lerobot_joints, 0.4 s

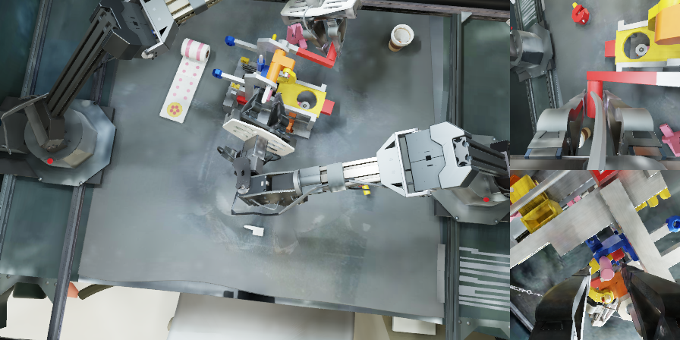R joints 11 43 -16 -70 98 -27, 114 15 145, 97 -9 -23, 20 84 51, 30. L joints 33 48 -55 -36 84 -42, 203 -104 174, -39 -48 -79, 17 80 -57, 15. Camera -196 22 919, 19 1 -98, 9 -100 1
{"right_j1.pos": 10.5, "right_j2.pos": 42.6, "right_j3.pos": -16.2, "right_j4.pos": -70.2, "right_j5.pos": 98.1, "right_j6.pos": -27.3, "right_grip.pos": 50, "left_j1.pos": 32.9, "left_j2.pos": 47.5, "left_j3.pos": -55.0, "left_j4.pos": -36.0, "left_j5.pos": 83.7, "left_j6.pos": -42.3, "left_grip.pos": 25}

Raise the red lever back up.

{"right_j1.pos": 10.5, "right_j2.pos": 42.6, "right_j3.pos": -16.2, "right_j4.pos": -70.2, "right_j5.pos": 98.2, "right_j6.pos": -27.3, "right_grip.pos": 51, "left_j1.pos": 34.3, "left_j2.pos": 42.4, "left_j3.pos": -50.8, "left_j4.pos": -40.4, "left_j5.pos": 81.4, "left_j6.pos": -39.7, "left_grip.pos": 0}
